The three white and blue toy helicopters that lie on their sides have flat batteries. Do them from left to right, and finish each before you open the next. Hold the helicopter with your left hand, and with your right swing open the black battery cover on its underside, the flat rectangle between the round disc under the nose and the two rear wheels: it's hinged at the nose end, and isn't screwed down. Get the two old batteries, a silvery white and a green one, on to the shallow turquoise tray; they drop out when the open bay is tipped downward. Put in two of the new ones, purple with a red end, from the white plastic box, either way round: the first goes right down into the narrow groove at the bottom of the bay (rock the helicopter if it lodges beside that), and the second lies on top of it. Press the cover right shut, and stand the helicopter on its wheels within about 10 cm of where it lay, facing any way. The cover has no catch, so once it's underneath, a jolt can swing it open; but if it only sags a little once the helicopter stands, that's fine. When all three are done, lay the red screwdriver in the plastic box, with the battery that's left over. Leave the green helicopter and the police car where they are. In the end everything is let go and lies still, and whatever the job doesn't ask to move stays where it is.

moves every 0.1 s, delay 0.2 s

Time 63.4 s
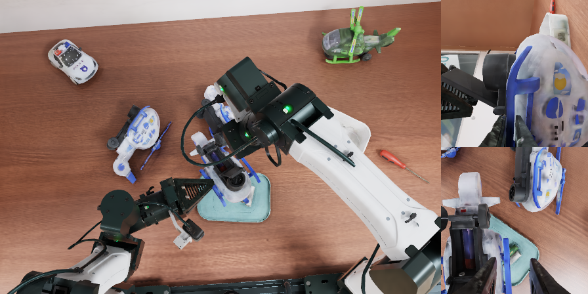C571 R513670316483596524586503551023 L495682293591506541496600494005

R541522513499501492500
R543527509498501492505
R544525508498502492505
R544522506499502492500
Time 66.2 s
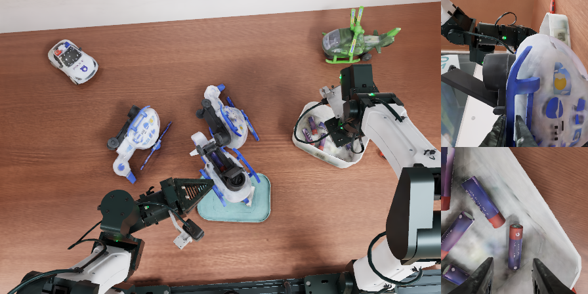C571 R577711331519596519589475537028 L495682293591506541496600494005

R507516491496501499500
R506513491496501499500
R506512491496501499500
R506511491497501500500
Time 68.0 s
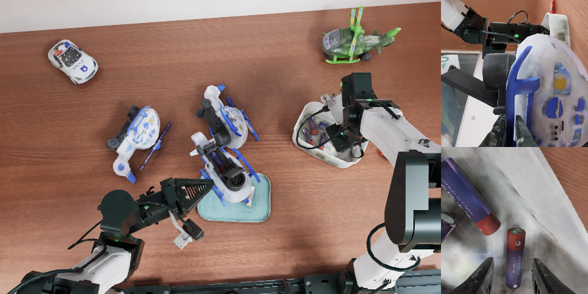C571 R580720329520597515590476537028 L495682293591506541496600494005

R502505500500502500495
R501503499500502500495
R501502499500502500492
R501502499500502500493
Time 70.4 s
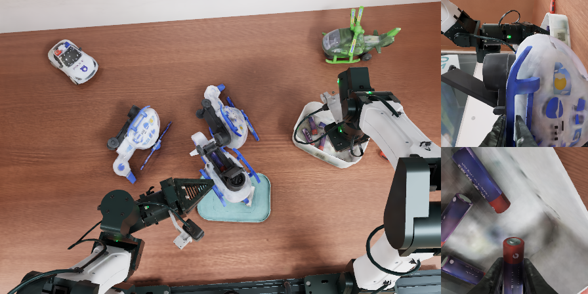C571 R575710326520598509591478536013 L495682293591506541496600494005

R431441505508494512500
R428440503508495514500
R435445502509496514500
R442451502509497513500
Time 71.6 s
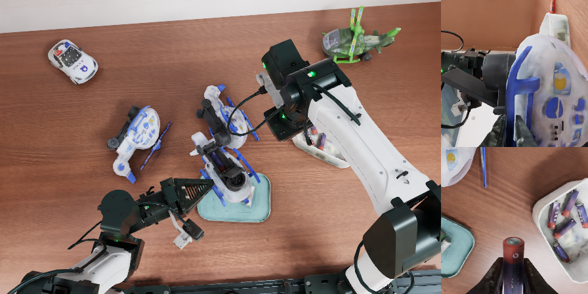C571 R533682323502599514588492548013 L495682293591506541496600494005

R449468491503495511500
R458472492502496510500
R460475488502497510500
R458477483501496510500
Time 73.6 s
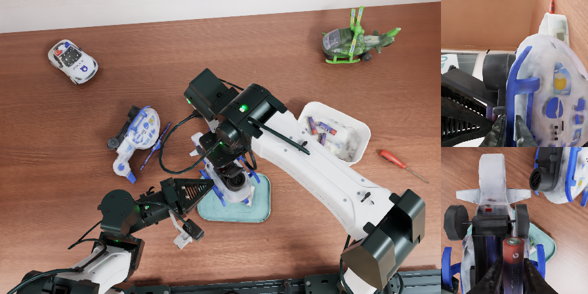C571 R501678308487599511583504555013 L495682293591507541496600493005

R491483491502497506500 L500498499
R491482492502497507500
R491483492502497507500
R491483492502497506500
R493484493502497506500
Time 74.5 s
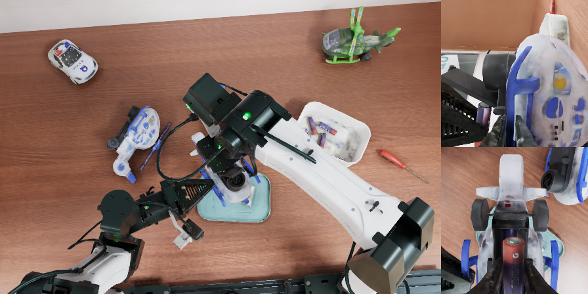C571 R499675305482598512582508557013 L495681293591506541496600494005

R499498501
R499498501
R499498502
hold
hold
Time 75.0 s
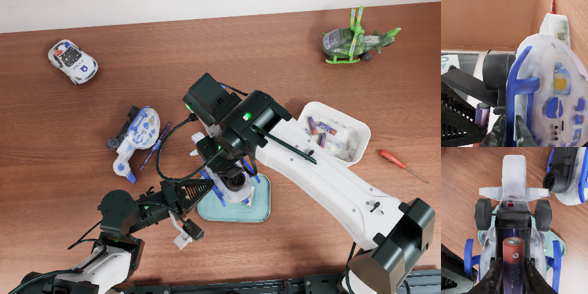C571 R498674305481598512581509557013 L495681293591506541496600494005

R501502500
R501502500
R501502500
R500502500
R500502501
R500502500
hold
R500502501
R500502501
R499508500
R498512500
R497516500
R500519497
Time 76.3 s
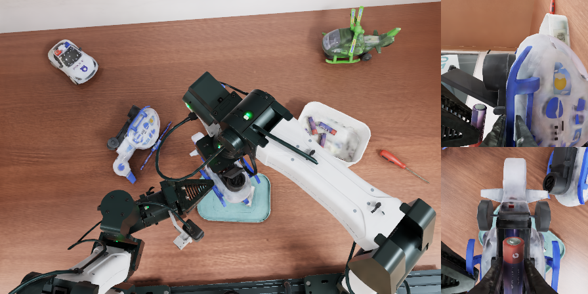C571 R497674306480597513581509558013 L495682293591506541496600494005

R502519497498501498500
R503516496498501498500
R504513496
R505510495
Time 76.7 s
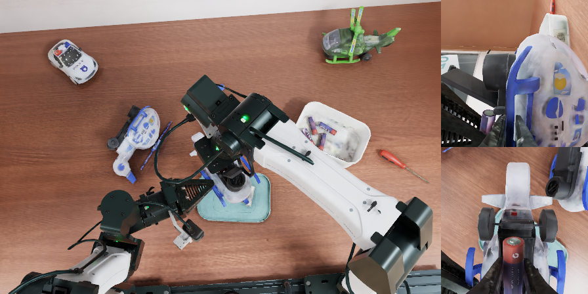C571 R497677306480597513581509558013 L495682293591506541496600494005

R506508494
R507505494
R506502493
R505500494
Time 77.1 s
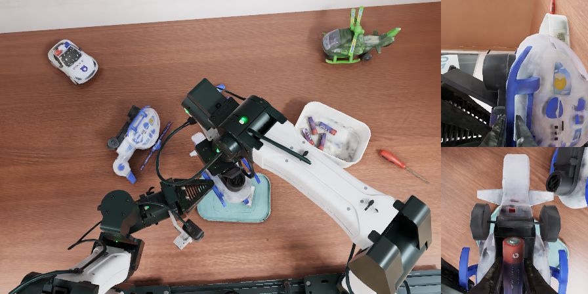C571 R498679305482598511581508558013 L495682293591506541496600494005

R504498495
R504497497
R504497497
R503497497
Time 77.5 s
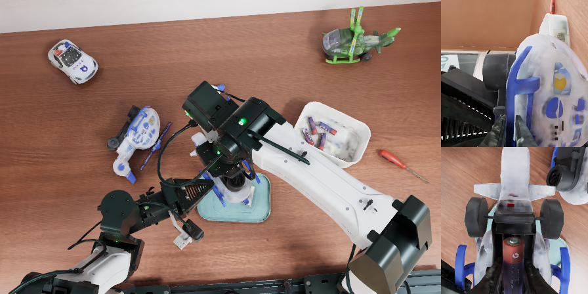C571 R499680304483598511581508558013 L495682293591506541496600494005

R504497497
R503497498
R502499498
R501501499
hold
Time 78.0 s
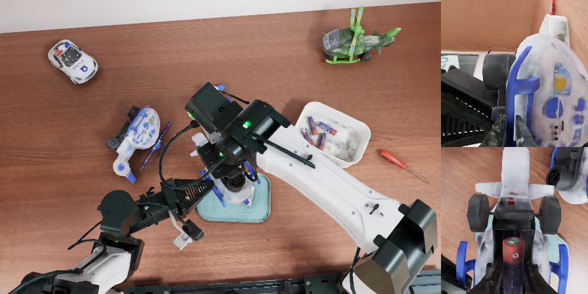C571 R499679304481597512581509558013 L495682292591506541496600494005

hold
hold
hold
hold
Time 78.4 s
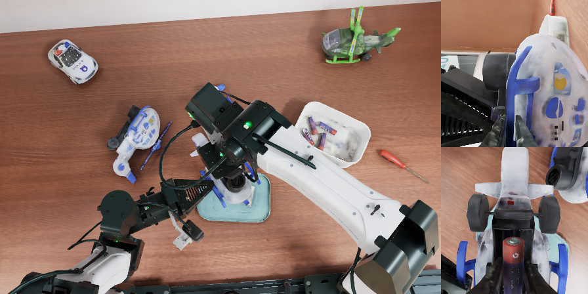C571 R499679304481598512581509557013 L495682292591506541496600494005

hold
R501501499499500500514
R500501499499500500510
hold
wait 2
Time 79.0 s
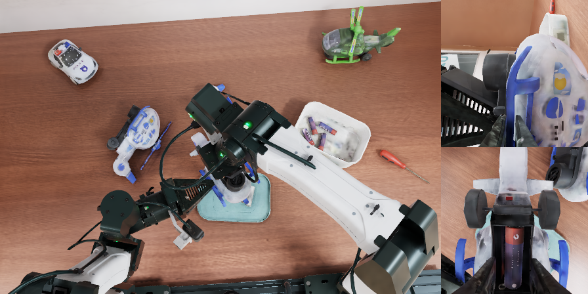C571 R499680303482598512582509557023 L495682293591506542496600494005

hold
hold
hold
hold
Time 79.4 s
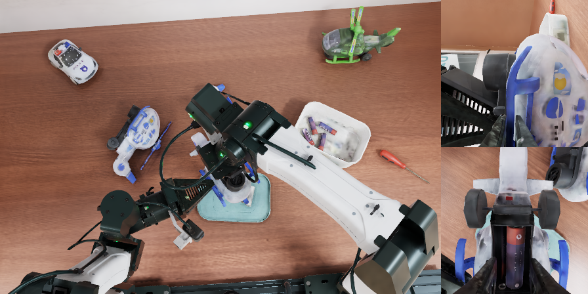C571 R499680303482598511582509557023 L495682293591506542496600494005

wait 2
R502485499506501505495
R504470498511501509495
R507455496513501510492
R509448496512502508492
R515461489509502505493
R519469484508502503495
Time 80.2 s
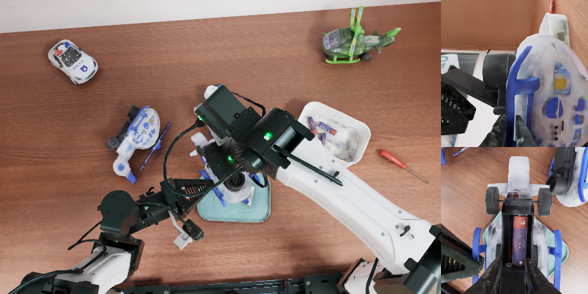C571 R501667300471593521581512558011 L495682293591506542496600494005

R523482477508502503500
R525498474507502502500
R519517481505503500500
R512527489503503498500
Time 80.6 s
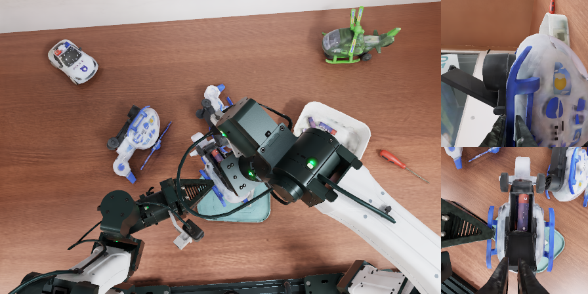C571 R507660293466590527580512559006 L495682293591506542496600494005

R506531496501503497500
R504530500501502497500
R499519508501502497500
R496509513501502497500
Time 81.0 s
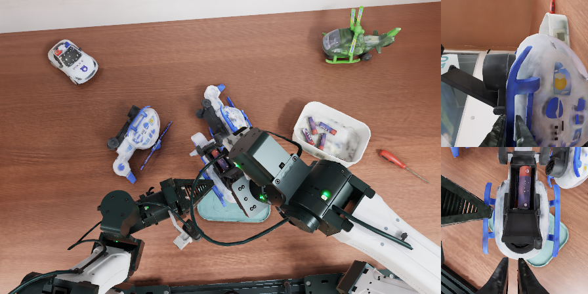C571 R509668289466590528580512558006 L495682293591506541496600494005

R490504520499501496500
R486500527497501495500
R482497533495500494500
R479497537494499494500
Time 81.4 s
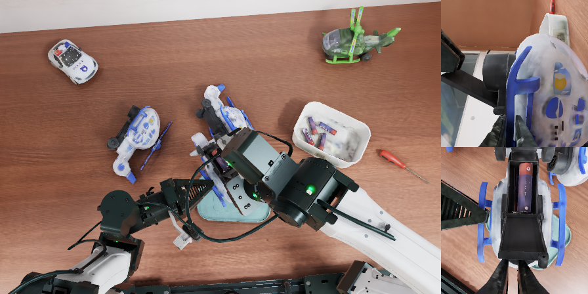C571 R506670292470592525581510558006 L495682293591506541496600494005

R478504535494498495500
R481510530495498496500
R486510522496498497500
R489511517497498498500
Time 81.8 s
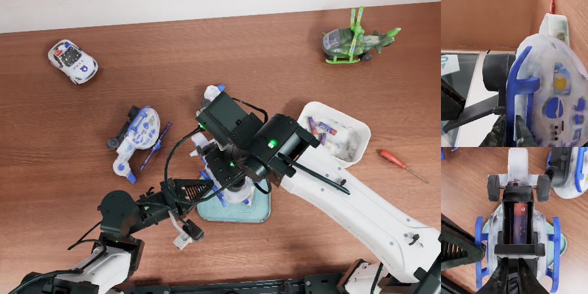C571 R500671302478596517582509556006 L495682293591506541496600494005

R492511515497498498500
R494512513497499498500
R495511512
R497511509
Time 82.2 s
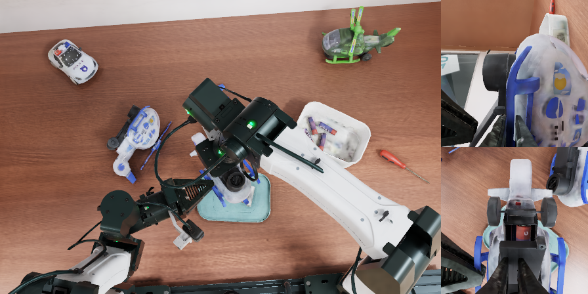C571 R497674304479597514582509557006 L495682293591506541496600494005

R498510508
R498512508
R499513507
R501515505
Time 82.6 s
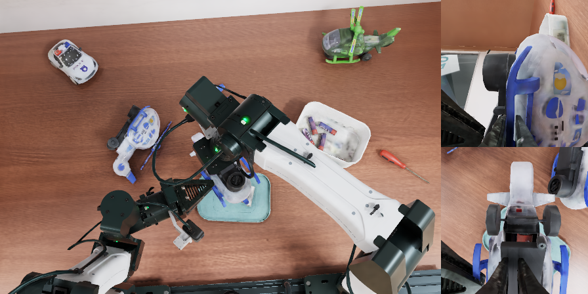C571 R496675305479597514582510557006 L495682293591506541496600494005

R502518504498499498500
R502517504498499497500
R503515504498499497500
R503513504
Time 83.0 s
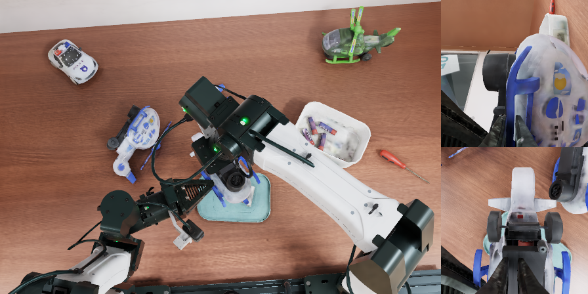C571 R496676306478597514581510557006 L495682292591506541496600494005

R502513504
R502513504
R503513504
R503511504
R502507503
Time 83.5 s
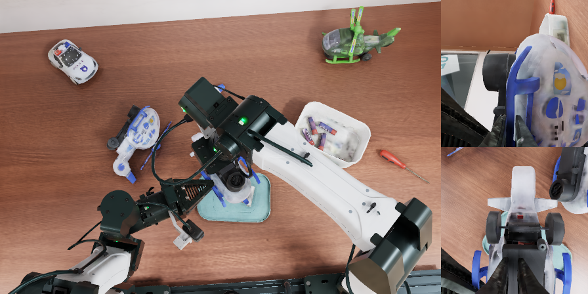C571 R496677306479597513581509558006 L495682292591506541496600494005

R501503502
R500503501
R501503501
R501502501
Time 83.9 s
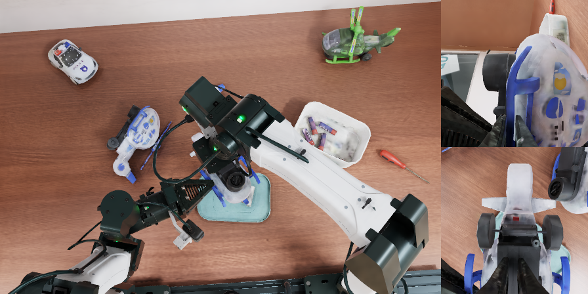C571 R496678306480597512581509558006 L495682293591506542496600494005

R501502501
R501502501
R501502501
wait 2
R507490498
R513478496
R525471497
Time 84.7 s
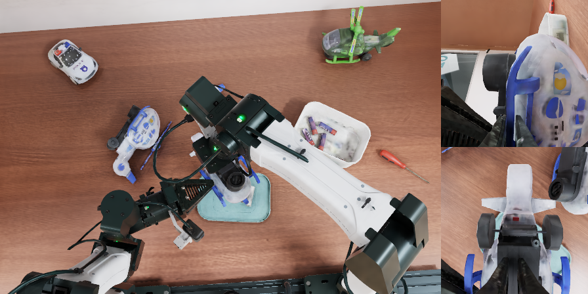C571 R496679306480597512581510558006 L495682293591507542496600493005

R531465498503500503500 L500499502
R523464499505499505500 L499500502
R527466496506498506500 L499501502
R533474493504497504500 L499501502
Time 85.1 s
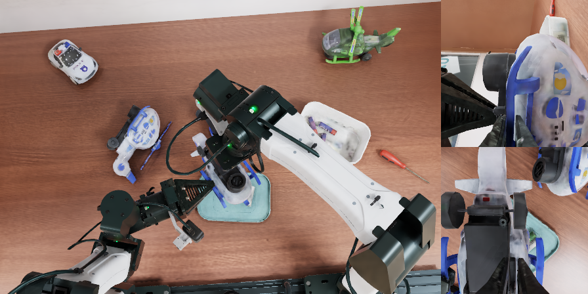C571 R506675307484598510583508555006 L495681292591506540496600495005

R538478493503497504500 L499501502
R538477492503497504500 L499501502
R538477491503496504500
R538478491503496504500
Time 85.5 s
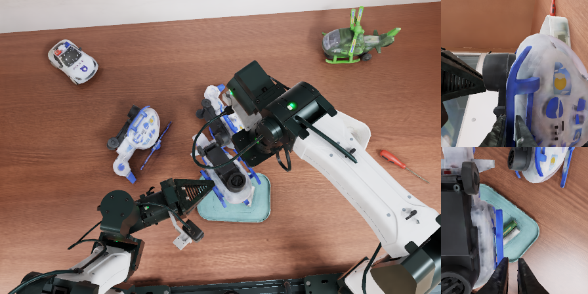C571 R518673307484598511584508554006 L495681292591506541496600495005

R538479492504495504500 L496499505496496497495
R538480492504495504500 L493497509492493494495
R537481491504495504500 L490497512489492491495
R536481491503494504500 L488499513485491489495
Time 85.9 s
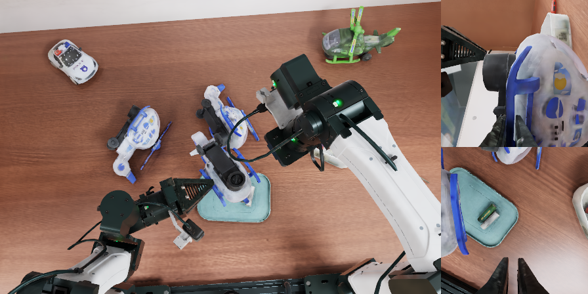C571 R533670307484598511584508553006 L495680293590504543498600495005

R536481491503494504500 L487500513482490488495
R535482492504494504500 L487500512482491488495
R534482492505494504500 L487498512483490487495
R535482492505493504500 L486498512483490486495
